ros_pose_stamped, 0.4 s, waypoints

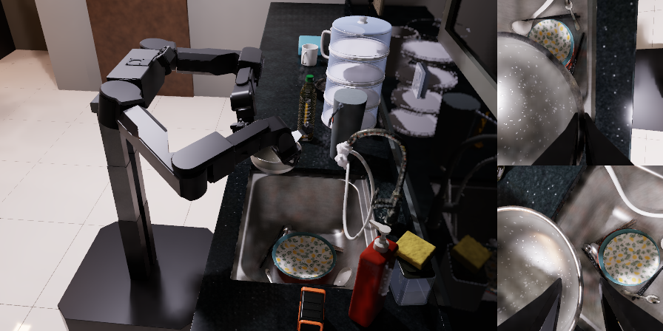R 523 -151 132, 25 41 -88, 56 -80 -21, 39. L 386 -79 121, 19 -34 -92, -98 0 -21, 6. Camera 520 -1363 932, -9 82 -56, 99 11 0
right_pose: {position: {x: 0.5230, y: -0.1514, z: 0.1316}, orientation: {x: -0.931, y: -0.269, z: -0.182, w: 0.167}}
right_gripper: {position: 0.0390}
left_pose: {position: {x: 0.3857, y: -0.0787, z: 0.1205}, orientation: {x: 0.680, y: -0.705, z: 0.195, w: 0.050}}
left_gripper: {position: 0.0063}

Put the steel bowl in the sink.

right_pose: {position: {x: 0.5218, y: -0.1478, z: 0.1206}, orientation: {x: -0.932, y: -0.273, z: -0.171, w: 0.163}}
right_gripper: {position: 0.0000}
left_pose: {position: {x: 0.3853, y: -0.0793, z: 0.1213}, orientation: {x: 0.679, y: -0.706, z: 0.196, w: 0.052}}
left_gripper: {position: 0.0000}
